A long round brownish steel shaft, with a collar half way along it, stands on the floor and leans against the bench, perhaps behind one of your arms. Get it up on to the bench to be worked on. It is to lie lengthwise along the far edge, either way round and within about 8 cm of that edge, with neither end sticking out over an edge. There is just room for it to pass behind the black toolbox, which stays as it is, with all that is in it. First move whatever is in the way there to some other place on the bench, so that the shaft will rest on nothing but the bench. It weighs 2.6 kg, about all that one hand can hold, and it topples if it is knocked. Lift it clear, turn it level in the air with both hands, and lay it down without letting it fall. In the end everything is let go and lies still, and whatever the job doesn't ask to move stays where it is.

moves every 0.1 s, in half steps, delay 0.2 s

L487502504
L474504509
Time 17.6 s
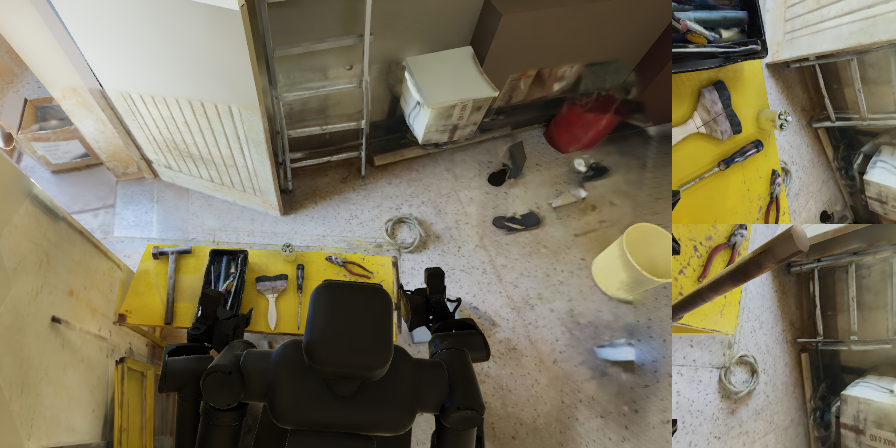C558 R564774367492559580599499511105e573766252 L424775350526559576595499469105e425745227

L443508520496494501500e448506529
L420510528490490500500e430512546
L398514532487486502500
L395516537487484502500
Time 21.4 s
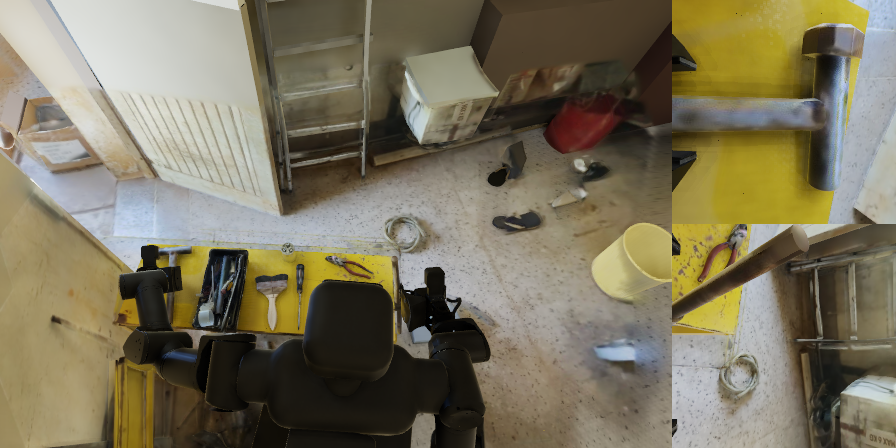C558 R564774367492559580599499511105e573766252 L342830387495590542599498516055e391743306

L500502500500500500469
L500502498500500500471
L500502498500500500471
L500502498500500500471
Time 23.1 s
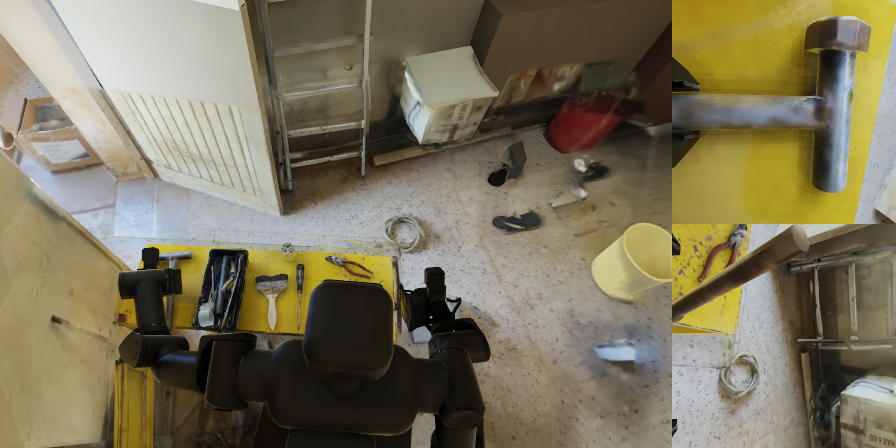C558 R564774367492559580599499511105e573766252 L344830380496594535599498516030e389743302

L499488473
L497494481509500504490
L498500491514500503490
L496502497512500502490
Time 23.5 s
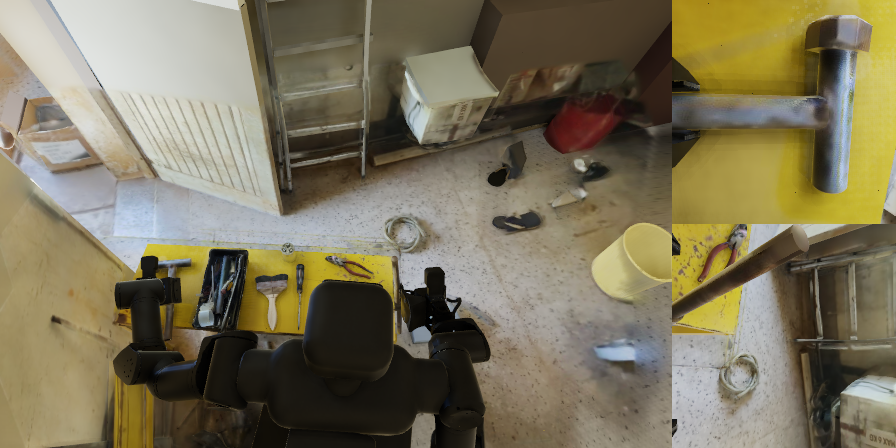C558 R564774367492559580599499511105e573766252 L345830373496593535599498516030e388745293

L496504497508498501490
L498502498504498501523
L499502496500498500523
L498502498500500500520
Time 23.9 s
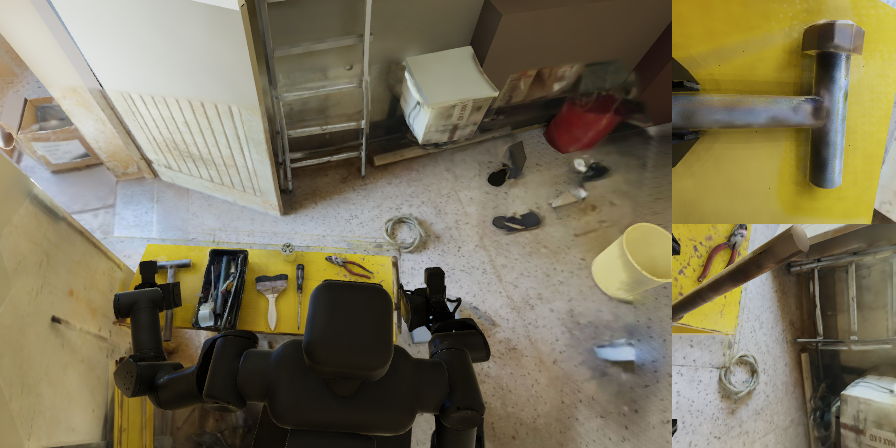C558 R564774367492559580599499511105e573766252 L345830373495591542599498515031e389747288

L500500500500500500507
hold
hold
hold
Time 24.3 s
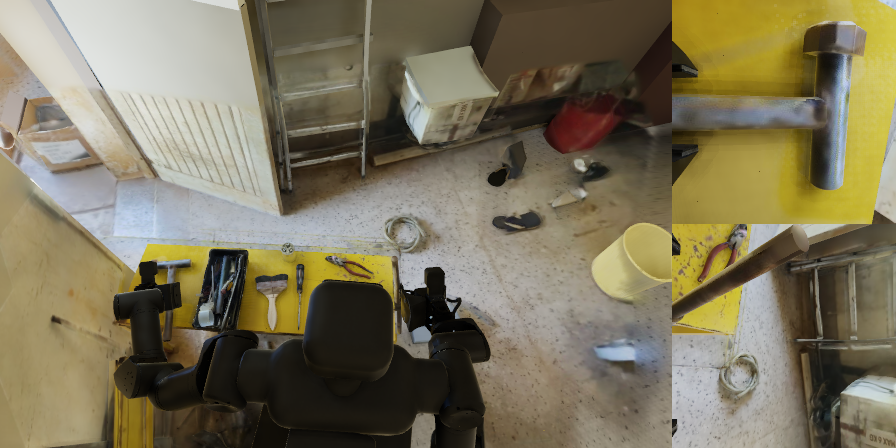C558 R564774367492559580599499511105e573766252 L344831372495591542599498516051e389747287

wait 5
L501486494
L502472488
L511442494500508500500
L522420500500516502500
L537410517500528502500
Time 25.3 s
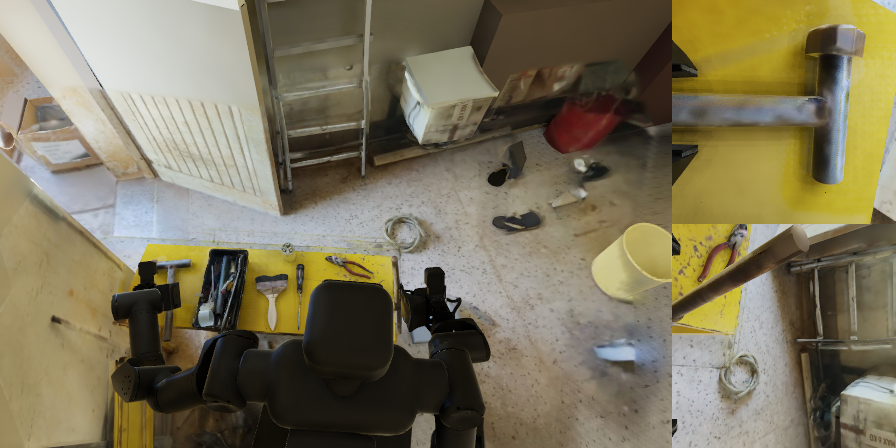C558 R564774367492559580599499511105e573766252 L346827371495591541599498515052e388746285

L550414526496534501500
L565422535495534503500
L578430539496532501500
L588442543496530499509
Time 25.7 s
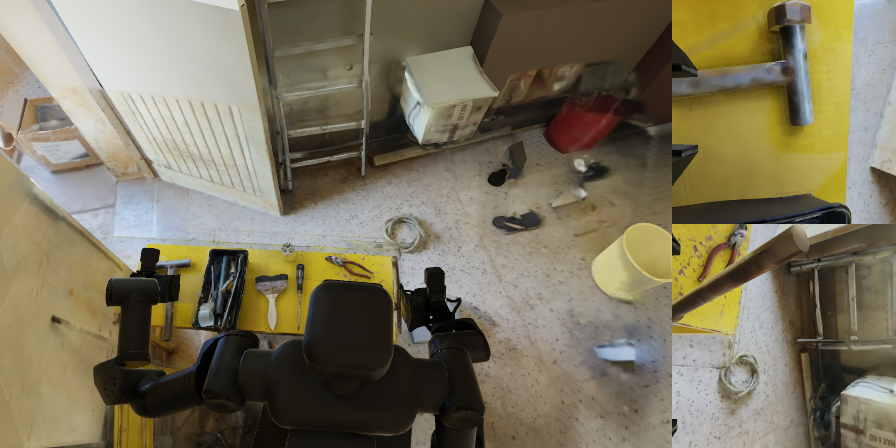C558 R564774367492559580599499511105e573766252 L354809374502592540600500496052e382738283

L588446549498528502509
L597460549496526501513
L599466549496526501509
L601474549498524500511
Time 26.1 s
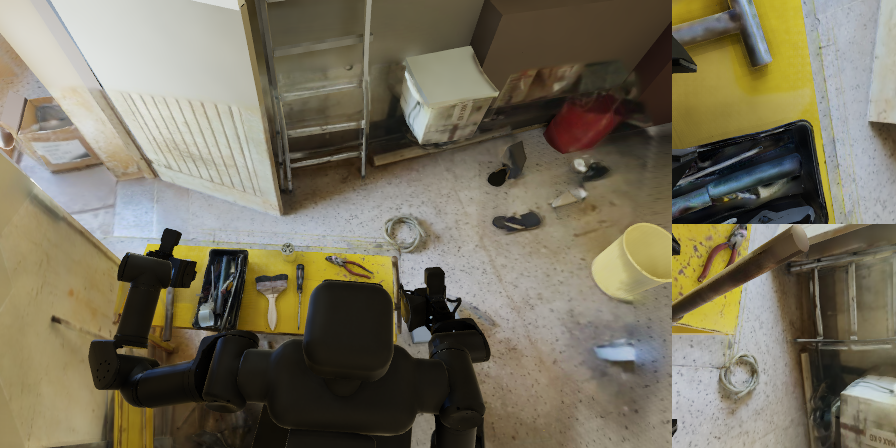C558 R564774367492559580599499511105e573766252 L371797383509593536597500475060e379732290

L603480548498522500508
L607492547498522500511
L607498547498522502508
L608506543496522501511e530504569
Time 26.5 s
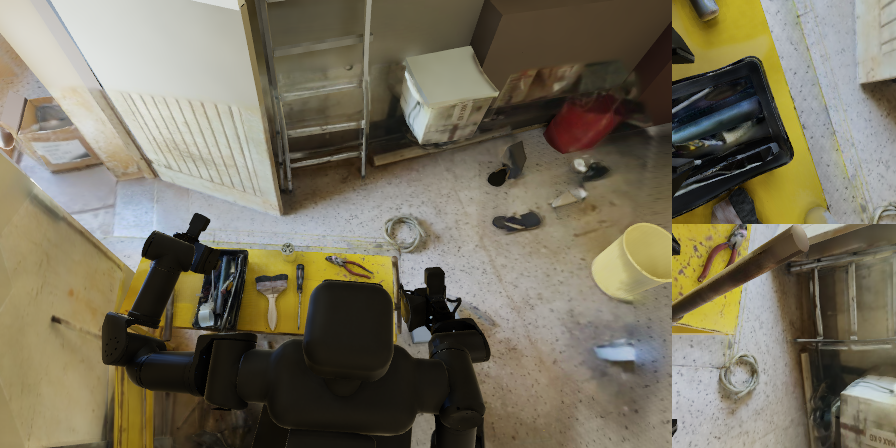C558 R564774367492559580599499511105e573766252 L391792393514594532592500460073e381731302

L608508543498520500508e534502567
L602518540498520500505
L603524538496520501500
L603530536496520501500
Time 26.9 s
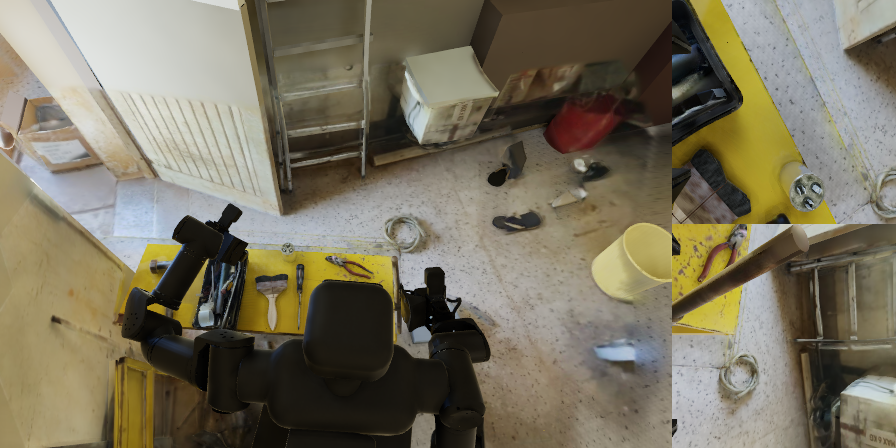C558 R564774367492559580599499511105e573766252 L413794402518594528585499447084e388732315

L601534535496520501500
L594542532496522501500
L590546529496522501500
L569544521498520502500
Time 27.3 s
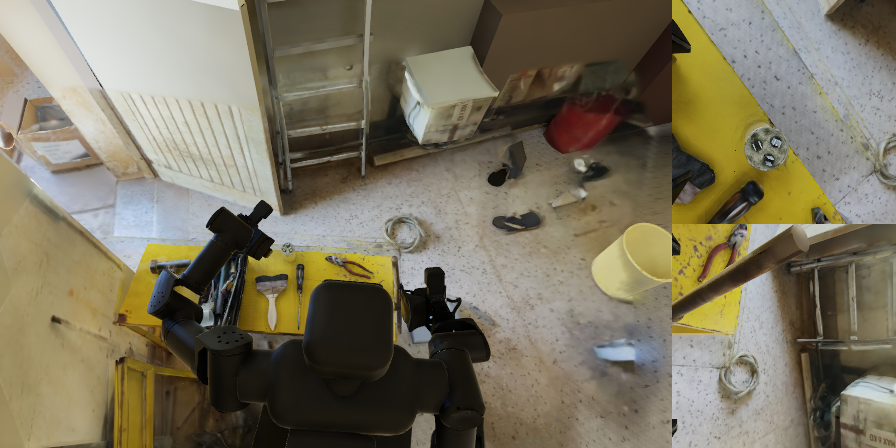C558 R564774367492559580599499511105e573766252 L434800410522595523576498435085e399735328

L554540516498518502500
L531530510498510502500
L519522506498506502500
L506510503
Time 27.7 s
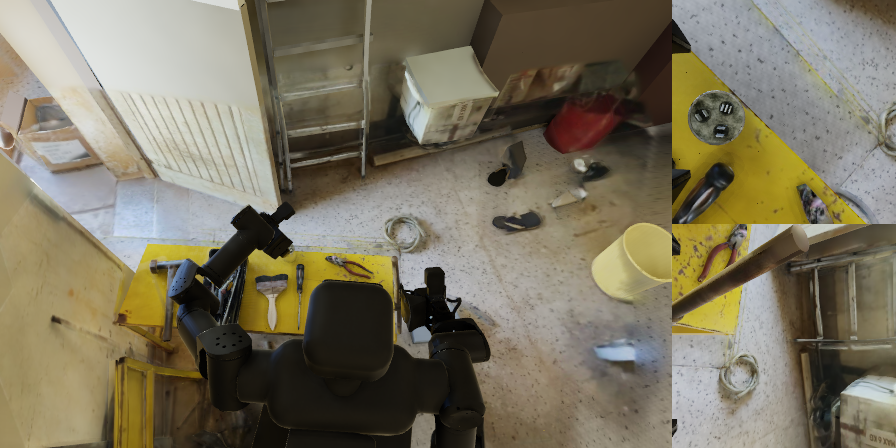C558 R564774367492559580599499511105e573766252 L448808414524595518566498425085e407736335

L502504500
hold
hold
L502508500
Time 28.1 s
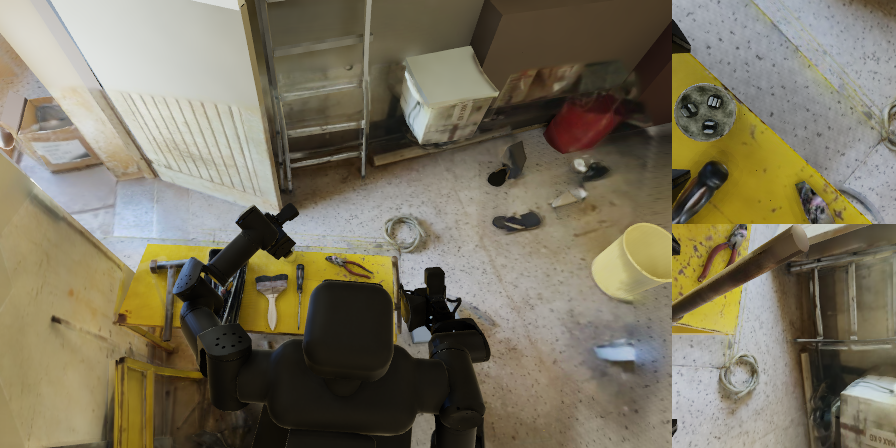C558 R564774367492559580599499511105e573766252 L450810414523596517565498424085e410736336

L502516500
L506532501
L509544504
L510546502
L507544503
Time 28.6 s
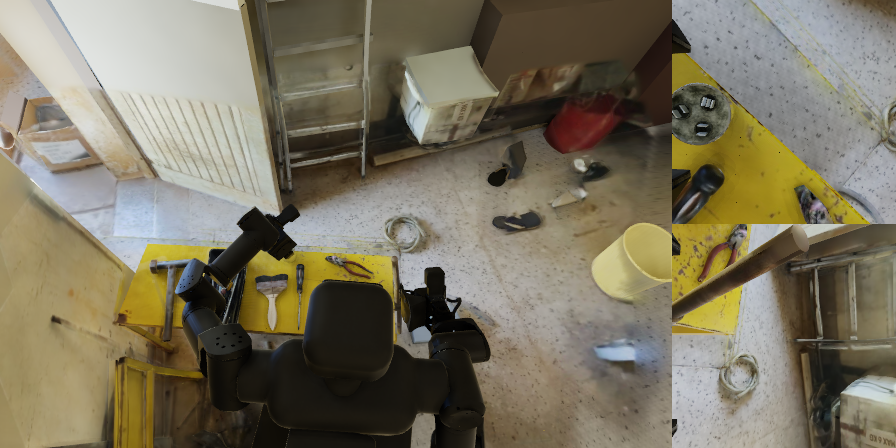C558 R564774367492559580599499511105e573766252 L451814415524596517565498424085e411737336

L506536503
L506530501
L502520500
L502512500
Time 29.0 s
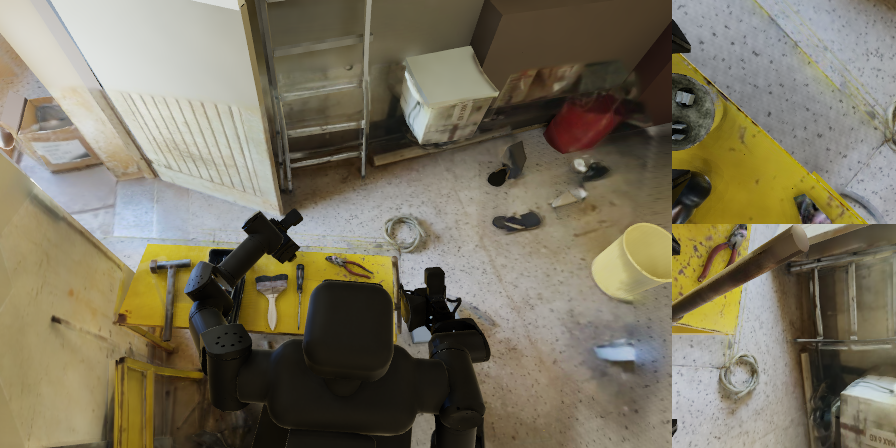C558 R564774367492559580599499511105e573766252 L453821416524596517565498424085e415740337

L500506500500500500460
L500504500500500500460
L500502500500500500461
L500502500500500500479
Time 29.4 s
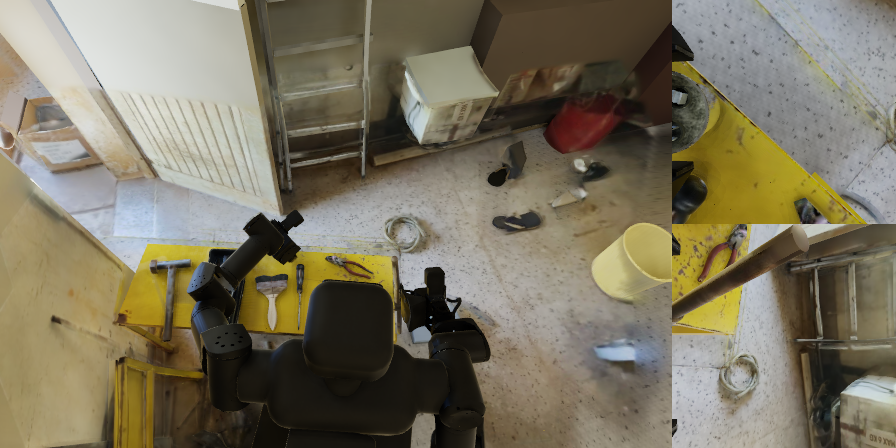C558 R564774367492559580599499511105e573766252 L453823416524596517565497424065e417740337

L500502500500500500484
L500502500500500500484
L500502500500500500484
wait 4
L500490498
L500480498
L509450494500504498490
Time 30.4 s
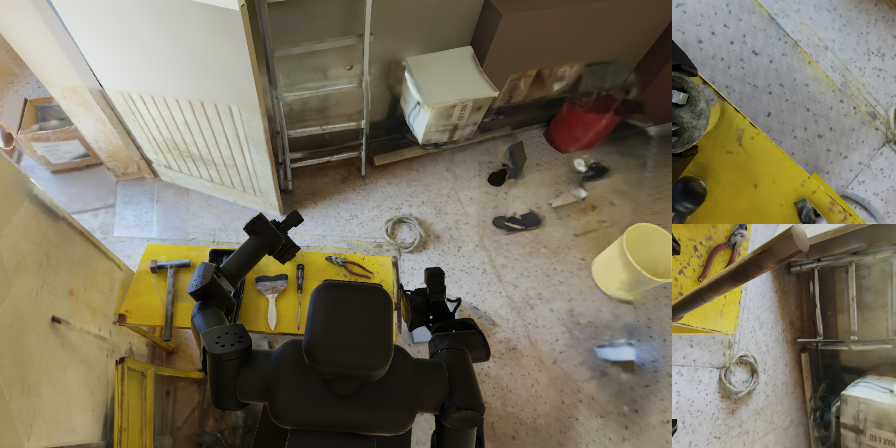C558 R564774367492559580599499511105e573766252 L453823416523596517565497424052e416740337

L517426487500508498490
L535430468502522498490
L550448448502534498490
L560474430500538500490
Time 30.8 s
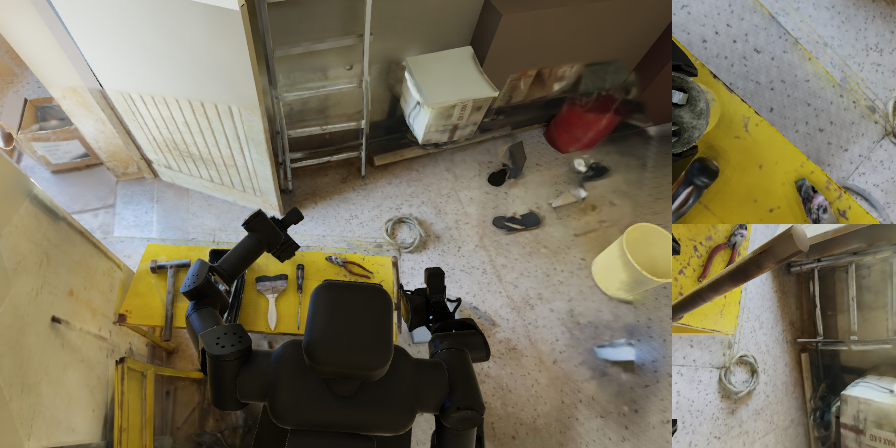C558 R564774367492559580599499511105e573766252 L455814413524596515562497421052e412738337

L563482424500534500490
L561492422500532500490
L561498422500532498490
L560508420500532500490
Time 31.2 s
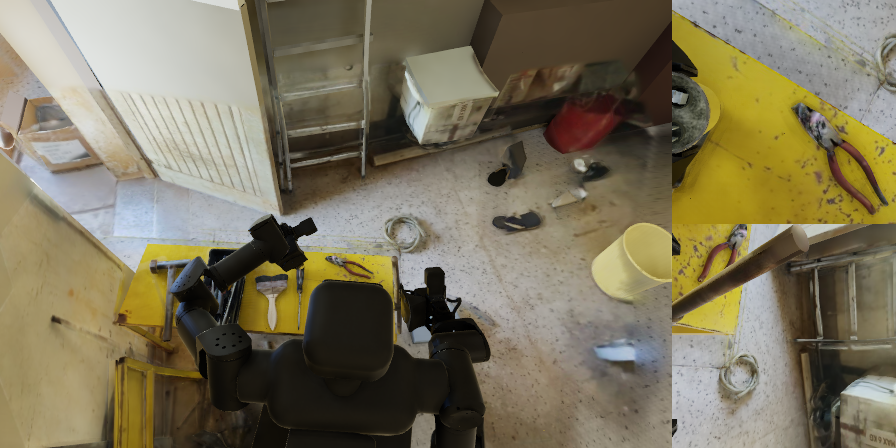C558 R564774367492559580599499511105e573766252 L466808400527596509541497409052e407736334

L560514420500534500490
L554528431500534500490
L546538439500532500490
L528542460500520500490
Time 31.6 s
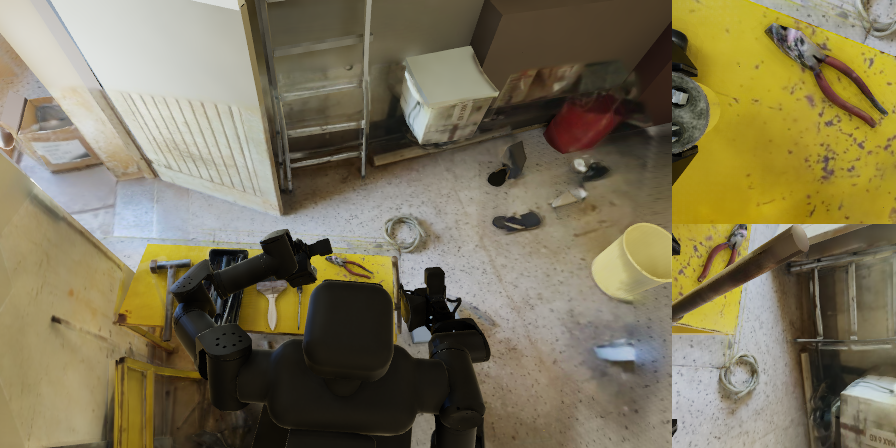C558 R564774367492559580599499511105e573766252 L478811384529596503519498402052e406737333

L516540479498508498490
L503534494
L500528498
L500518500
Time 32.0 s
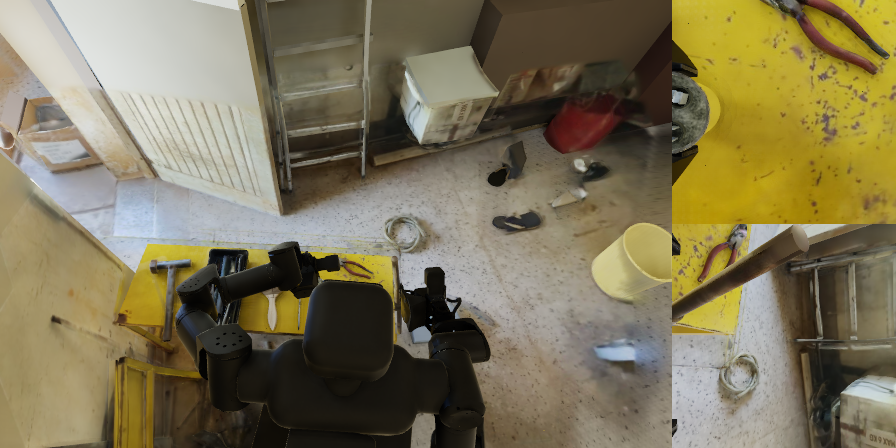C558 R564774367492559580599499511105e573766252 L483819377530596499507497400052e408740332

L500514498
L502508500
L502506500
L502502500502500500519
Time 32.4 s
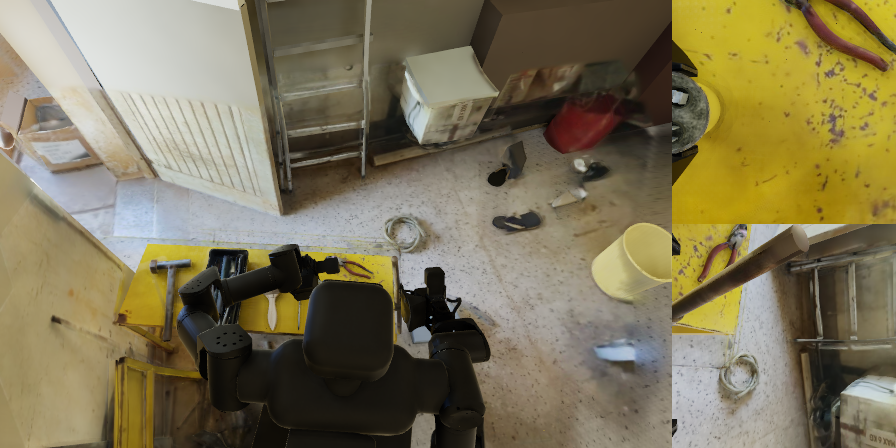C558 R564774367492559580599499511105e573766252 L483823377529596499507497400052e408741331

L502500500502500500519
L502500498500500500515
L502500498500500500505
hold
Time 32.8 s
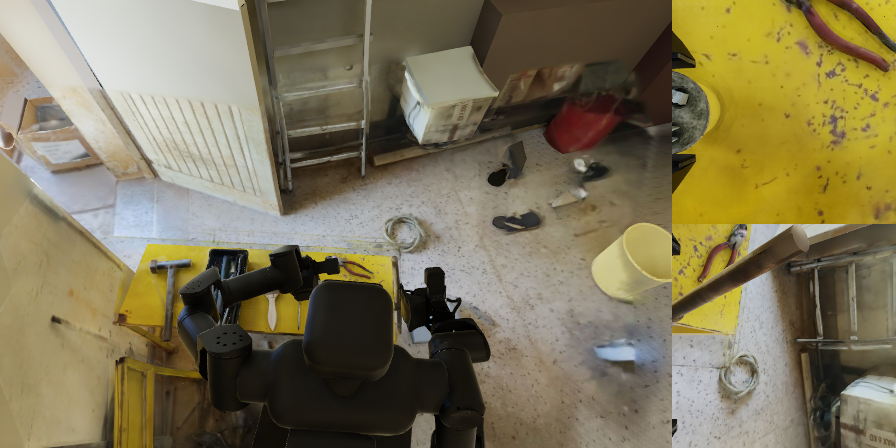C558 R564774367492559580599499511105e573766252 L483823377529596500507498400067e408741331

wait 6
L496488501
L492474500
L485442505
L480418506
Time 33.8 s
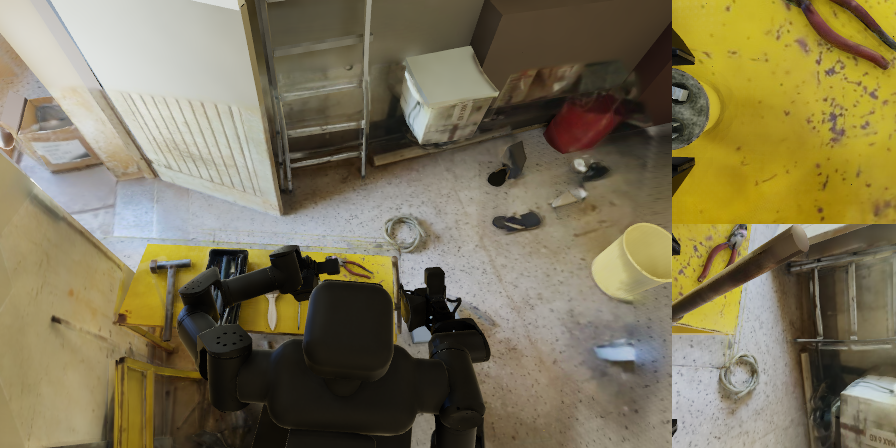C558 R564774367492559580599499511105e573766252 L483822377529596500507498400070e408740331

L495418528504510501500
L512432543506520501500
L533462563508528501493
L546486578507530503493
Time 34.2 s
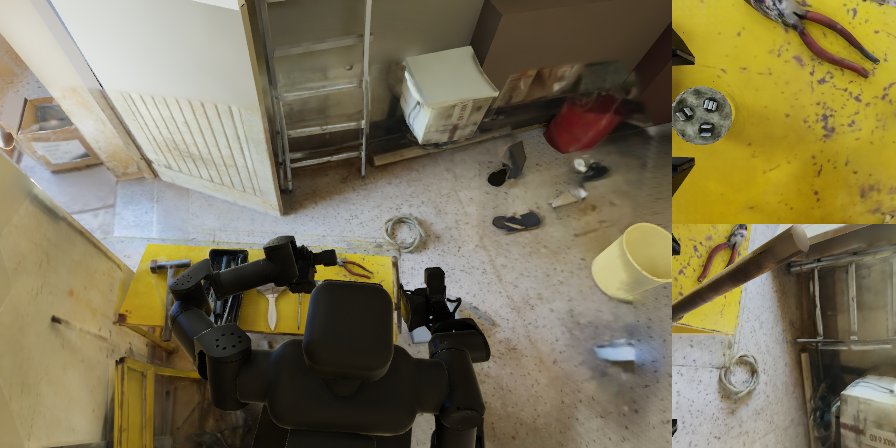C558 R564774367492559580599499511105e573766252 L481808380529596499503498400070e406734334

L552508583505526505491
L551520585505520505494
L546530578505518505500
L543536573506518503500
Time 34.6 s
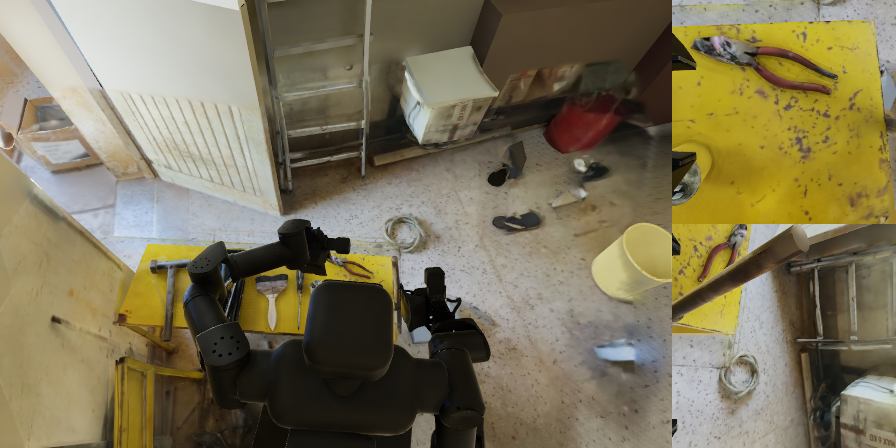C558 R564774367492559580599499511105e573766252 L492805395528596498482503402061e417729344

L532538557504514503500
L520538543503512505500
L510530524501508504500
L502522513
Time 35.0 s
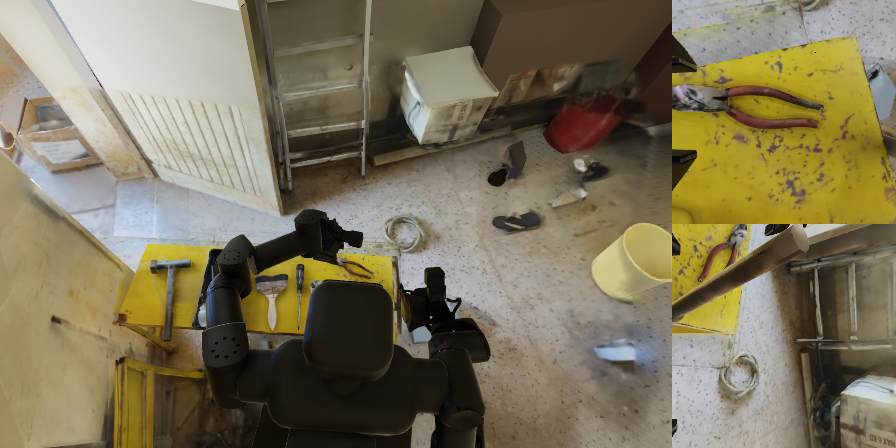C558 R564774367492559580599499511105e573766252 L503812407526597498469506405059e433730349

L495512505
L496504501
hold
hold
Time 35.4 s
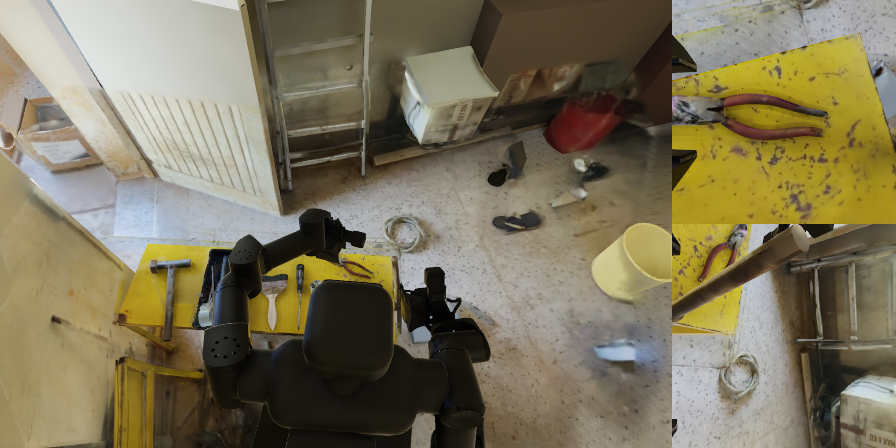C558 R564774367492559580599499511105e573766252 L504816410525597497466506406059e439731350

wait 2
L500510502
L502518502
L509534498
L511544498
L511548496
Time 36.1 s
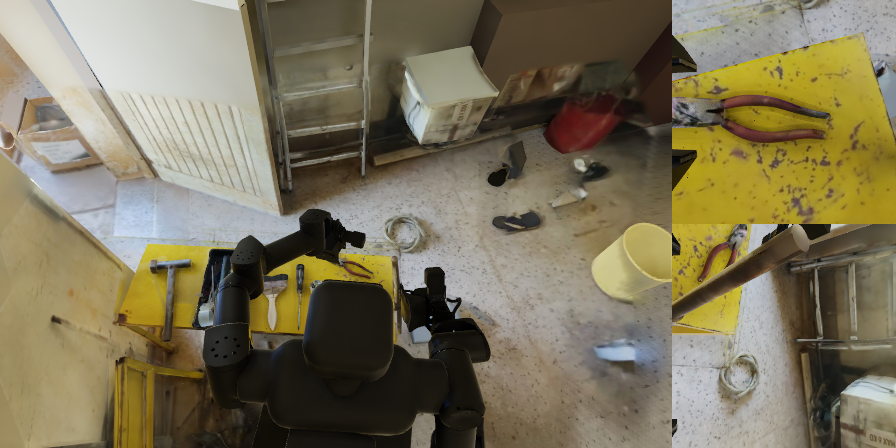C558 R564774367492559580599499511105e573766252 L504818410525597498466506406059e441732349

L506546499
L504538499
L502530498
L502520498
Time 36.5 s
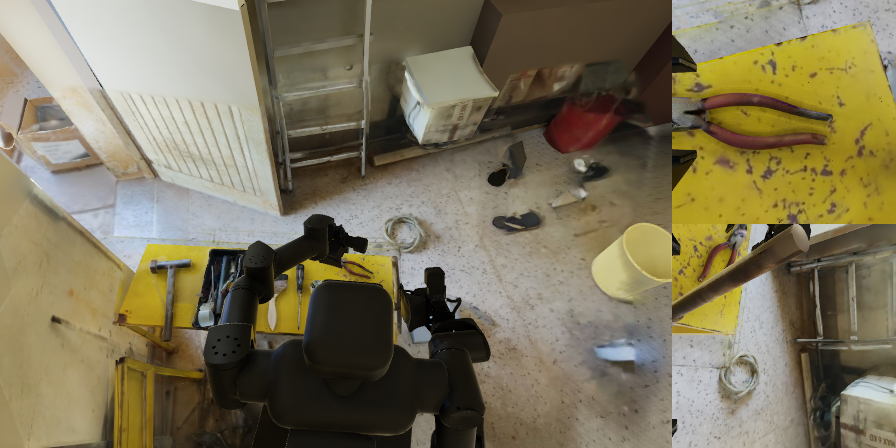C558 R564774367492559580599499511105e573766252 L507826410525597498466506406059e448735348

L502514498
L500506498500500500460
L500502498500500500460
L500502500500500500466
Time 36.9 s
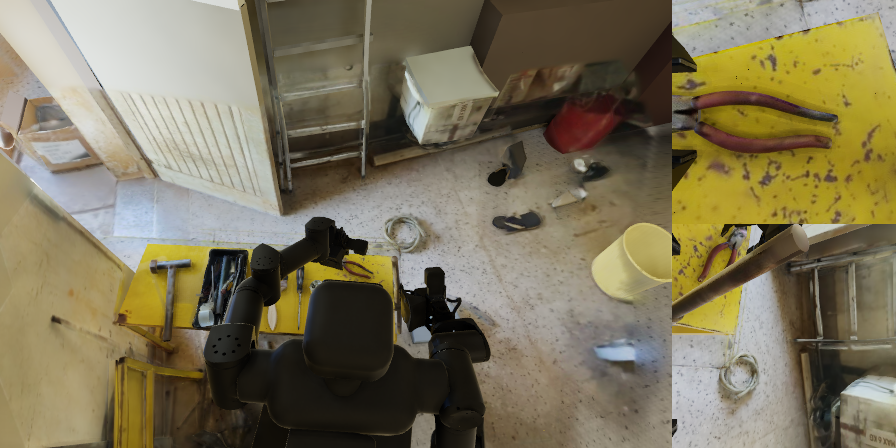C558 R564774367492559580599499511105e573766252 L507830410525597497466506406054e451736347

L500502500500500500484
L500502500500500500484
L500502498500500500484
hold
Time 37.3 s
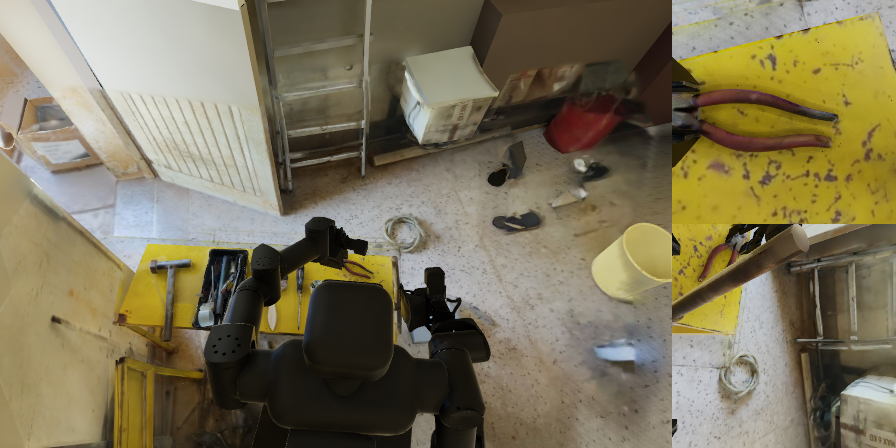C558 R564774367492559580599499511105e573766252 L507830410525597497466506406029e451736347

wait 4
L500494500
L500484498
L510460490500496500490
L522438482502494498490
L541444457501488496490
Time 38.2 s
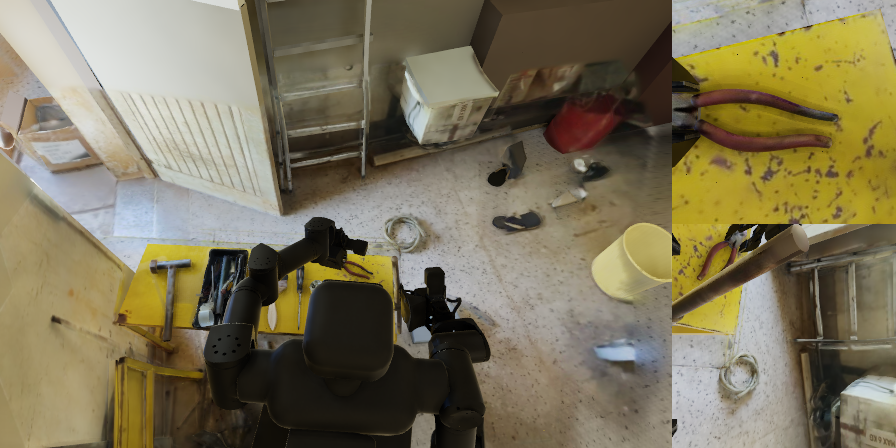C558 R564774367492559580599499511105e573766252 L506829409523597497468505406029e449736347

L545462433501482496490
L536488417501480496490
L522502415499478496490
L510520439499484496490
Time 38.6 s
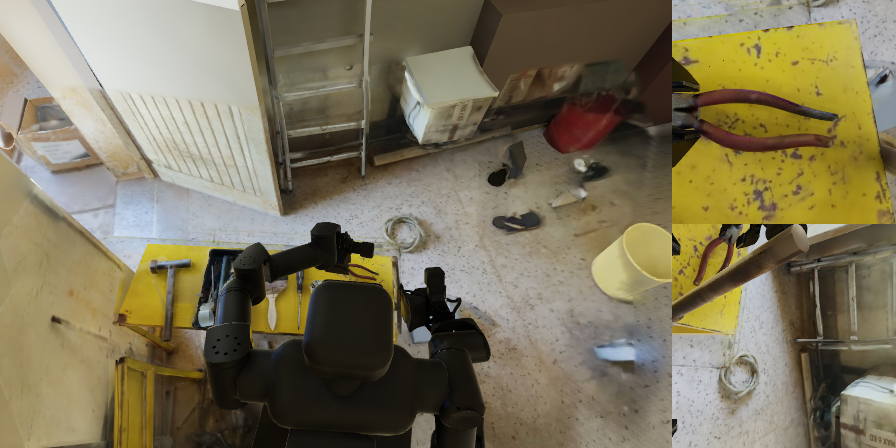C558 R564774367492559580599499511105e573766252 L511821399523597502479507402029e440737347

L505532464499490496490
L498530487500494498490
L500520498
L503510505
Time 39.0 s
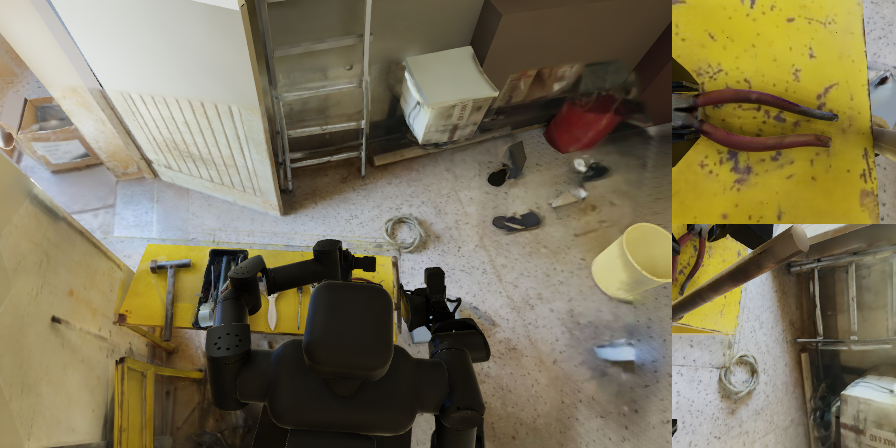C558 R564774367492559580599499511105e573766252 L511827388524597504490506401029e437743342

L505506505
L505502505
L503502505
L502502502500500500519
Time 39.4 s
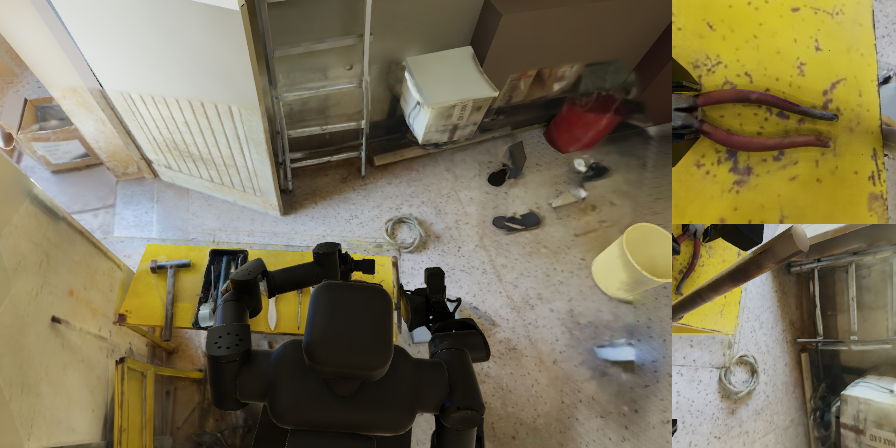C558 R564774367492559580599499511105e573766252 L511830388524597504490506401029e437744341

L502500502500500500519
L500500500500500500515
L502498502500500500505
L502498502
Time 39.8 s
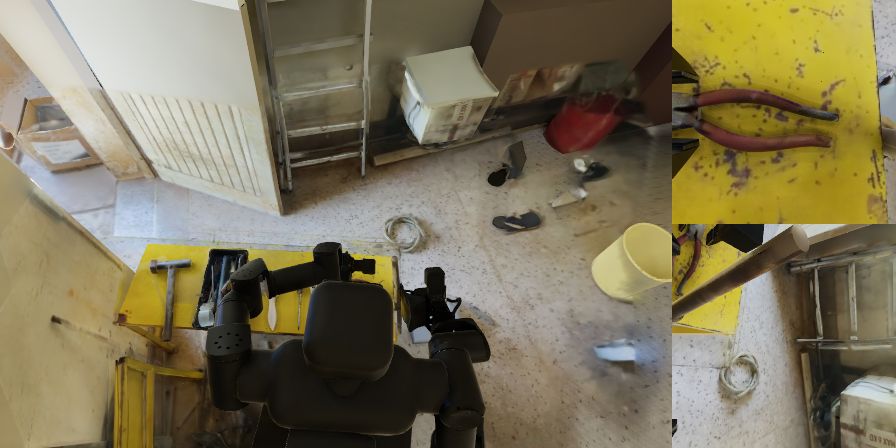C558 R564774367492559580599499511105e573766252 L512830388524597504490506401044e438744341

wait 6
R490500500502498500500 L496486499
R482500501504494499500 L494472499
R472506499509488498500 L502462498500496490500
R468510498511482498500 L513460498500494480500
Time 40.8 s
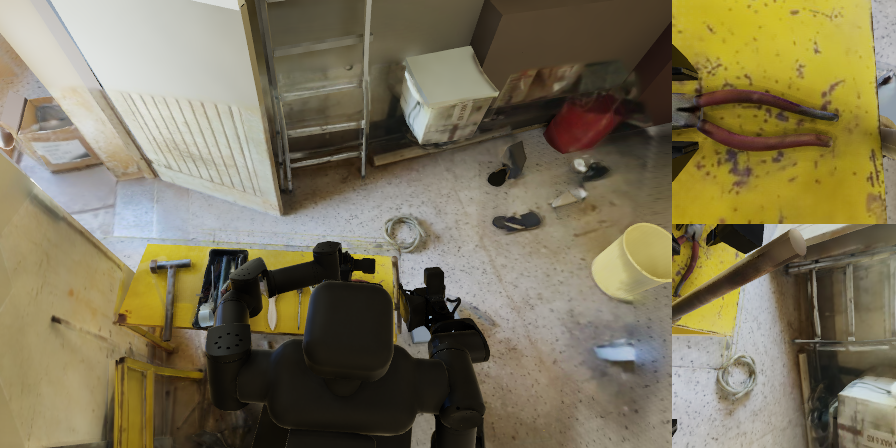C558 R563773367491558581599499512105e574765250 L511829388524597504490506401047e437744341

R471518492506482499500e565462459 L518472499502490470500
R481518492507486497500e563462469 L529484497501488464500
R491518492507486495487 L534494490499488463500
R487522492504486499487 L540496491501488464500
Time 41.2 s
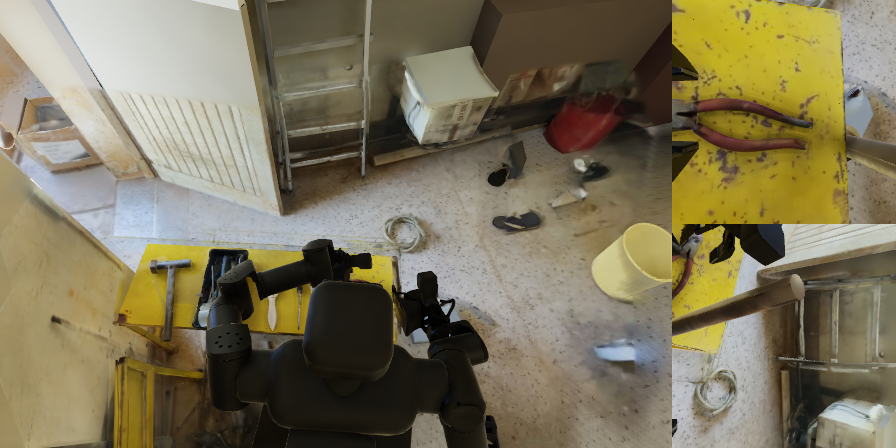C558 R557773368483551584598497522105e582760244 L514822388539592506496508400047e430746338

R491522492506488499480 L545500486501486462507
R493522493507488497487 L546500482499486461507
R496526491507486497482 L547500476499488463508
R499524494506486499488 L545498478500486465505
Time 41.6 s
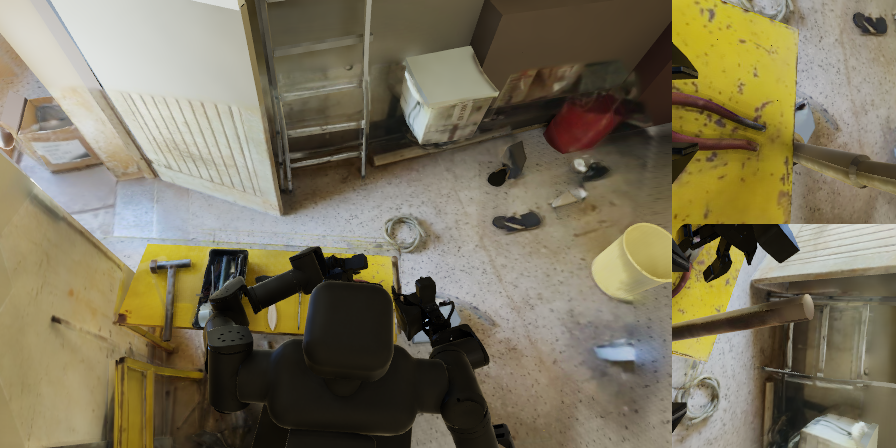C558 R555775367476546585595494531087e589754239 L523821386562578512507509401050e426753329

R503528493506488499482 L546492472499486463506
R505526495507488497488 L547486468499488463500
R507526493507488497491 L541482467501488464500
R507524495507488497500 L537478464501488464500e510532437
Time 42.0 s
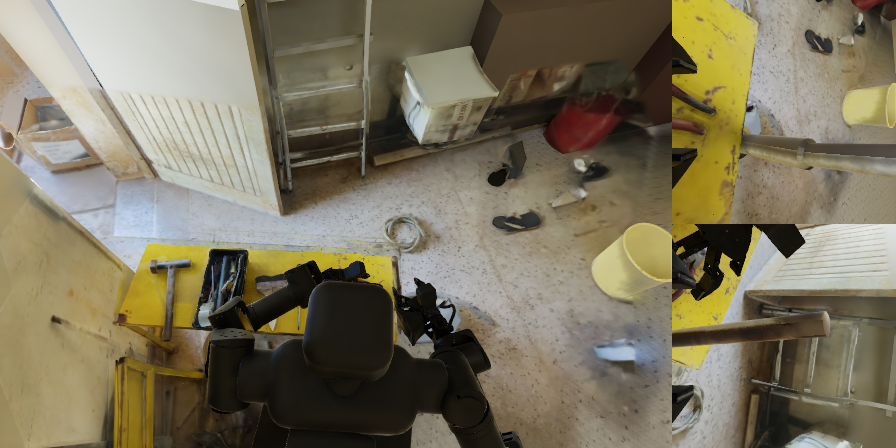C558 R555779366467541585592491539067e593750236 L533820381579559518518506402058e426760318

R507524497507488497500 L531478465498486465500e512530437
R506520499507488497500 L526478470498486465500
R504516499506490499500 L518482479499490471500
R504512501504492499500 L512490488498492477500
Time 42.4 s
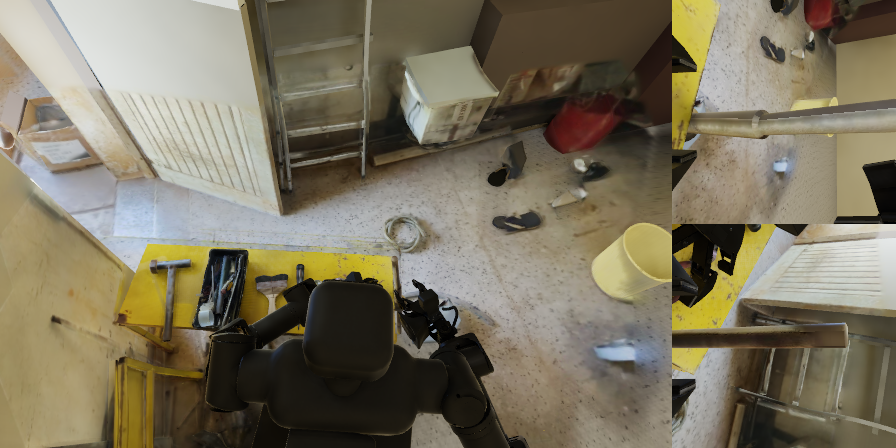C558 R555783366460536584587487547061e596748236 L542814374590536526527501404059e428766307

R502508502 L511494498499494486500
R499504504502498498500 L510502502500494492500
L504500503
hold
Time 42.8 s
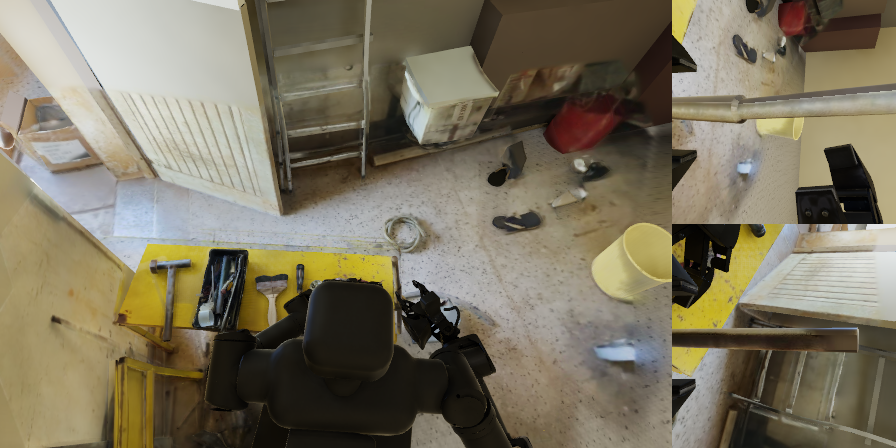C558 R556784366457534584585485550061e597748237 L545812371593523530531497405059e431769302

L497500504
L497500504
L497500504
L497500504
L497498504
L497498504
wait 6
